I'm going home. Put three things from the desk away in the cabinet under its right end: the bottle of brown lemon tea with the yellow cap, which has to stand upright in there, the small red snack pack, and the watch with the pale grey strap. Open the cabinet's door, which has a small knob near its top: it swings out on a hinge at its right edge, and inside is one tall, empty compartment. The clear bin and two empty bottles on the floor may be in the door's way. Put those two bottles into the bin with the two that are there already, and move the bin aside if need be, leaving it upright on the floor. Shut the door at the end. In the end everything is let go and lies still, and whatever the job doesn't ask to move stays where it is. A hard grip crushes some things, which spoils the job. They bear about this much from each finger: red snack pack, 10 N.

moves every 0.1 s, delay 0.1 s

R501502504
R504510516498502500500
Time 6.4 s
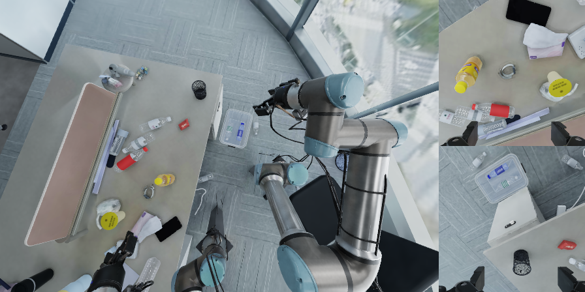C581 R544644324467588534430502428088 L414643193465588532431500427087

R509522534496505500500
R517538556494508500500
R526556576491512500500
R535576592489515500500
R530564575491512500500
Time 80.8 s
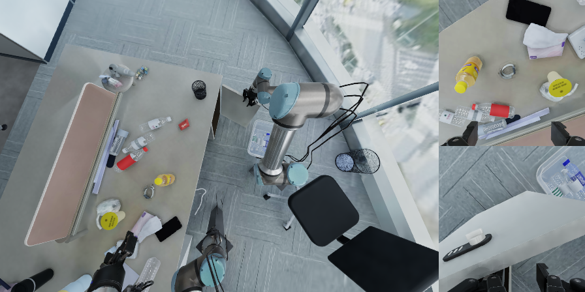C581 R556773379481597486558500419043 L414643193465588532431500427087

R542499509498489502500
R527500505499493501500
R515501502499496501500
R508501501
R504501500
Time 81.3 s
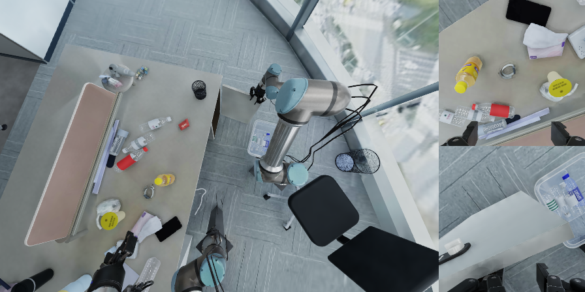C581 R567773382481597483567500426043 L414643193465588532431500427087

R502501500
hold
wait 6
R499489497
R498478494
R490460485500503501500
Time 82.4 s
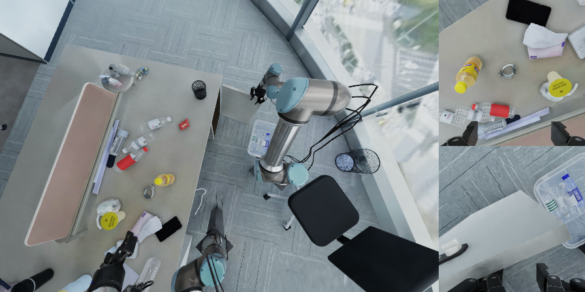C581 R568772382481596482567500426043 L414643193465588532431500427087

R482446477499506503500
R469442466498512506500
R459441458497517509500
R452443451496521511500
R447444448496523512500
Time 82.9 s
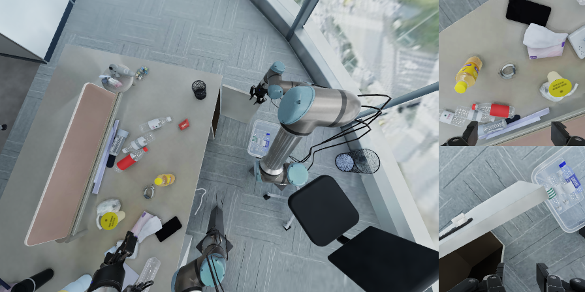C581 R562758375475595483561501420043 L414643193465588532431500427087

R459458459497518510500
R457459458497519510500
R456458457496520510500
R451454453496522511500
R447450450496524512500
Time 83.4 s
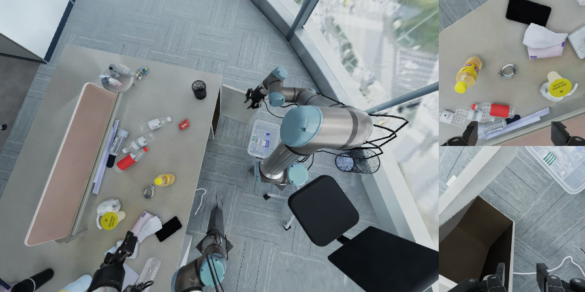C581 R548744361461591486542504409043 L414643193465588532431500427087

R445448447496525513500
R458460459497519510500
R457460458496519511500
R457460458496519511500
R454456455496521512500
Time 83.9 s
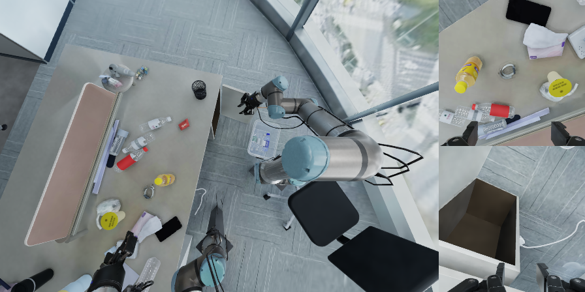C581 R533730348448585493519504402043 L414643193465588532431500427087

R455457456496520511500
R457459458497519510500
R464466465497516509500
R470472471498513507500
R480481480498509505500
